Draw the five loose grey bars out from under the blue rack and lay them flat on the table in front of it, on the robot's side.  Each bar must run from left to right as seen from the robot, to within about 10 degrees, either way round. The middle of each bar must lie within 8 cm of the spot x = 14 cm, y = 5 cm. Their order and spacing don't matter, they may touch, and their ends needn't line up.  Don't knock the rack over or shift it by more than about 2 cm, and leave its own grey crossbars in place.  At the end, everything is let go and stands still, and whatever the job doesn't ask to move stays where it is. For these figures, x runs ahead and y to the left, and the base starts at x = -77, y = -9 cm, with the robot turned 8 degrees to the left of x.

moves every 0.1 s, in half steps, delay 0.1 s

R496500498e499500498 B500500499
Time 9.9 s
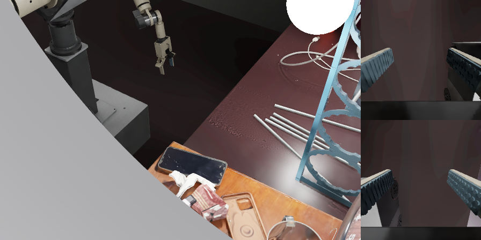C544 R377817490510599490443498418077e314714524 L479828684513599494443502418077e431708722

R491500489500506500500e493498493
R480498477500512500500e490496485
R469496465501518502500e483494478
R461494456501522502500e478492471
R456490445500526500500e472488466
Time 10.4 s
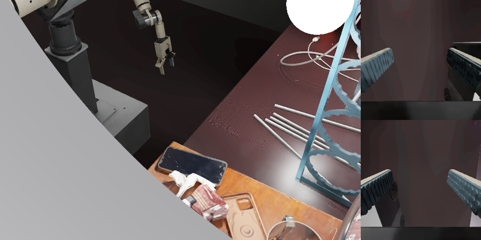C544 R371817485509599490434498425077e311713520 L479828684513599494443502418077e431708722

R448486433500532500500e468484459
R445480424499536498500e464478454
R443472415498540497500e461474449
R445462410498542497500e462468443
R446452401497544495500e462462439
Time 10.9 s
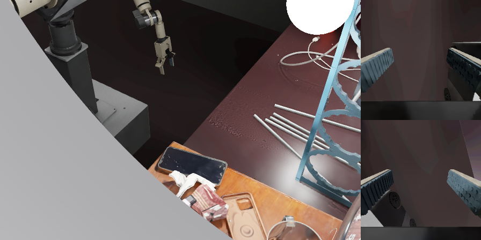C544 R357811465506599487412499452077e302707508 L479828684513599494443502418077e430708722

R451442398497546492500e462454436
R456432397497548492500e464448435
R463420395496550491500e467440433
R475410394494550487500e467432433
R486400396494548484500e473426434
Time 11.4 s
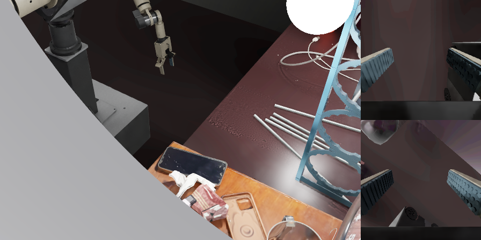C544 R345792437507598481400507498077e292693490 L479828684513599494443502418077e431708722

R498390403496546483500e478420435
R511380411497546481500e484412436
R524374421498544479500e491406439
R535370431499542481500e499404441
R548366446500540478500e505398446
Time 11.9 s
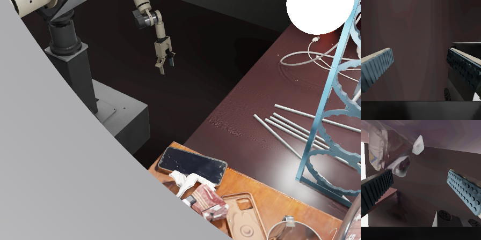C544 R349756411516595474415527546077e288666471 L479828684513599494443502418077e431708722

R559368463503536479500e510396455
R568370479506534479500e520396458
R578374494507532478500e525396466
R581384513511528481500e533398471
R584390528512526482500e540398478
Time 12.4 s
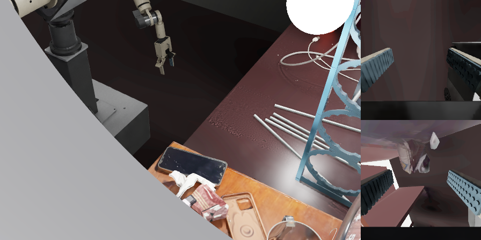C544 R367724407525593473440537571077e292640461 L479828684513599494443502418077e431708722

R584400543513526487500e547400483
R581414559516524492500e553402489
R578422570516520492500e555404499
R571432577516520494500e552414506
R561446584517520496500e553424508
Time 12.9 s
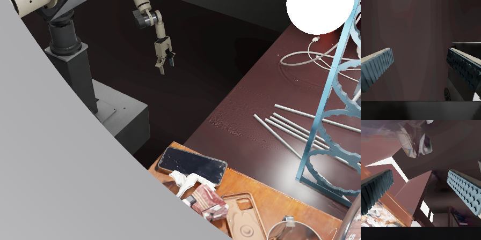C544 R389700423530593481464530588077e305614457 L479828684513599494443502418077e431708722

R553458590517518501500e554430512
R544466591517516503500e558434514
R537476591515516504500e553442518
R527482588514516507500e551450519
R520488583513514508500e548454521
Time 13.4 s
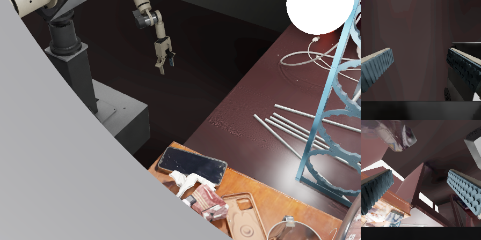C544 R402690451525597493482512598077e321595462 L479828684513599494443502418077e431708722

R512494576510512508500e543460522
R507496568510512508500e538468520
R503498558508510509500e534474518
R500500550506508508500e530478516
R500502539503508505500e522484514
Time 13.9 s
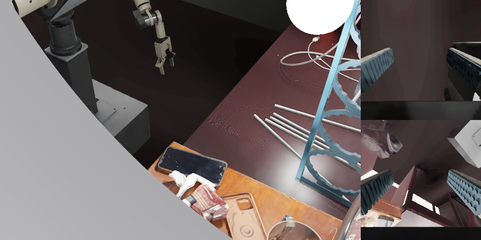C544 R404689470516599500492502600077e332586466 L479828684513599494443502418077e431708722

R498502526502504503500e514490510
R498500516502502503500e508494504
R501500504e504498502
hold
hold
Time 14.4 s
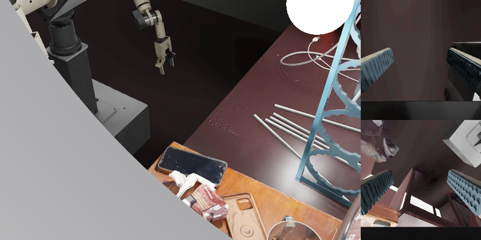C544 R404689473514599501495500600077e335584468 L479828684513599494443502418077e431708722

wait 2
B505502500
B509504501
B513506501
B516508502
B518509502
B518509502
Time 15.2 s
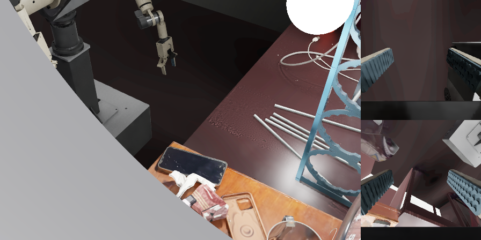C544 R407689473514599501495500600077e338584467 L482828684513599494443502418077e434708721

B518509502
B518509502
B518508502
B518508502
B518508502
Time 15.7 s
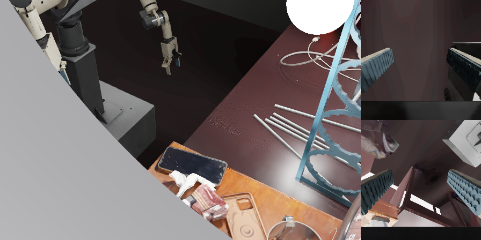C544 R414689472514599501494500600077e345584466 L487828683513599494444502417077e439708721

B518509502
B518509502
B518509502
B518509502
B518509502
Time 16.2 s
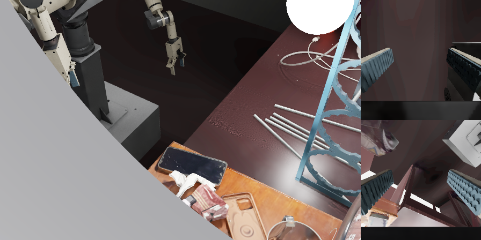C544 R420689471514599501494500600077e352584465 L493828683513599494444502417077e445708720

B518509502
B517509502
B517508502
B517508502
B518508502
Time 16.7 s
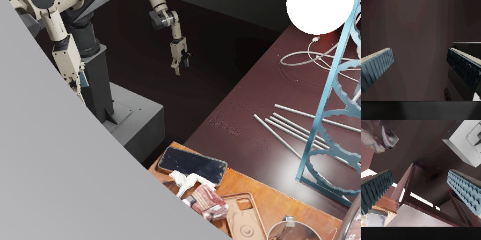C544 R427689471514599501493500600077e358584465 L499828683513599494445502417077e450708720

B518509502
B518509502
B518509502
B518509502
B518509502
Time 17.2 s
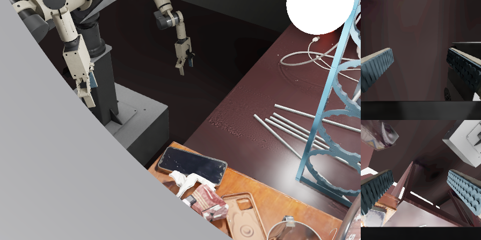C544 R435689470514599501493500600077e366584464 L505828682513599494445502417077e457708719

B518509502
B518508502
B518508502
B518508502
B518509502
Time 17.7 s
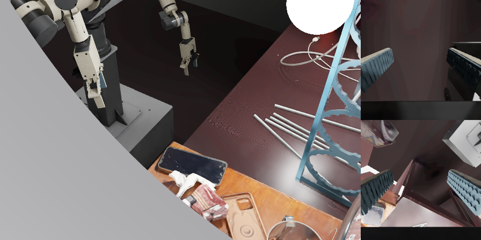C544 R441689469514599501492500600077e372584463 L511828682513599494445502416077e462708719

B518509502
B518509502
B518509502
B518509502
B517508502
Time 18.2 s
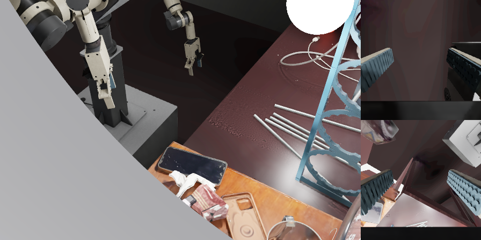C544 R448689469514599501492500600077e379584462 L517828682513599494446502416077e467708718

B517508502
B517508502
B518509502
B518509502
B518509502
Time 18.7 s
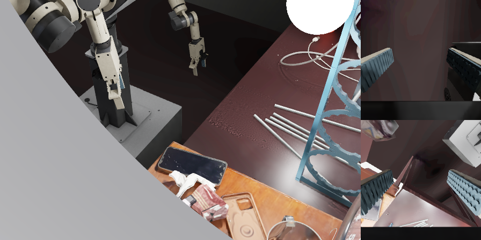C544 R454689468514599501491500600077e385584461 L522828682513599494446502416077e473708718

B518509502
B518509502
B518509502
B518508502
B518508502
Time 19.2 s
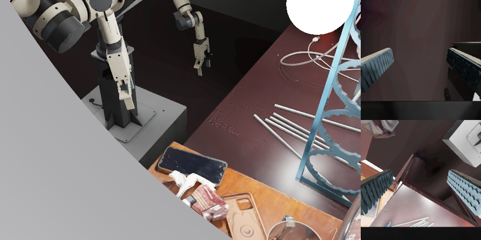C544 R462689468514599501491500600077e393584460 L529828682513599494447502416077e479708718

B518508502
B518509502
B518509502
B518509502
B518509502
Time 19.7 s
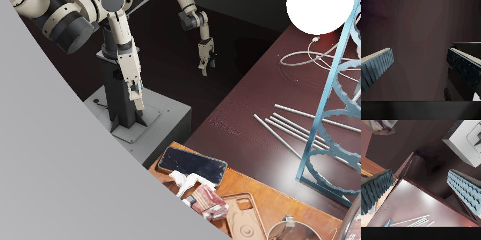C544 R469689467514599501490500600077e400584459 L535828681513599494447502415077e485708717

B518509502
B518509502
B518508502
B518508502
B517508502
